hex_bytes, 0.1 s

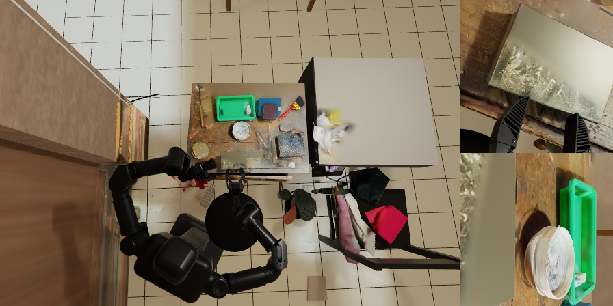R 26 1451 166, -5 38 93, 100 0 5, 64. L -108 1355 149, 39 91 16, 38 0 -92, 60. Camera 1499, 0 98 18, 100 0 0

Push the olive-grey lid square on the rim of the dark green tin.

7F07FE78C8008008005238008008008008008005C1
